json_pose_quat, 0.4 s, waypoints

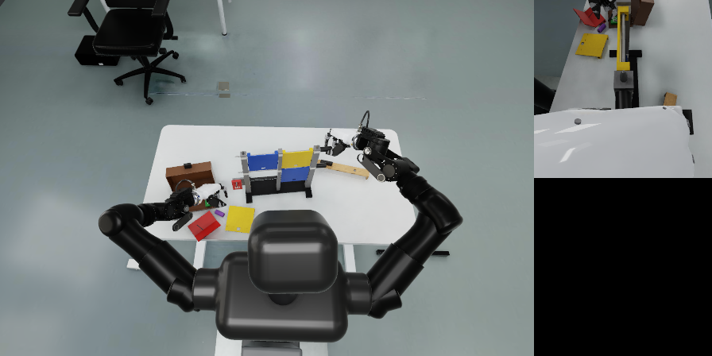R 504 -166 299, -9 66 -75, 99 12 -1, 17, tips -54 118 196, -56 173 188, -64 128 153, -84 130 144, -104 131 134. L 383 221 87, -13 -75 -64, 99 -9 -10, 31, tips 38 125 192, 44 183 195, 56 130 159, 76 134 150, 96 137 141. Camera -93 30 1190, 47 2 -88, 3 -100 -1
{"right": {"position": [0.504, -0.166, 0.299], "rotation": [0.268, -0.621, -0.700, -0.230], "gripper": 0.017, "thumb": [-0.054, 0.118, 0.196], "index": [-0.056, 0.173, 0.188], "middle": [-0.064, 0.128, 0.153], "ring": [-0.084, 0.130, 0.144], "little": [-0.104, 0.131, 0.134]}, "left": {"position": [0.383, 0.221, 0.087], "rotation": [0.249, 0.653, 0.629, -0.341], "gripper": 0.031, "thumb": [0.038, 0.125, 0.192], "index": [0.044, 0.183, 0.195], "middle": [0.056, 0.130, 0.159], "ring": [0.076, 0.134, 0.150], "little": [0.096, 0.137, 0.141]}}

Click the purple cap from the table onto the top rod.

{"right": {"position": [0.505, -0.166, 0.299], "gripper": 0.000}, "left": {"position": [0.363, 0.262, 0.038], "rotation": [0.123, 0.810, 0.522, -0.235], "gripper": 0.037}}
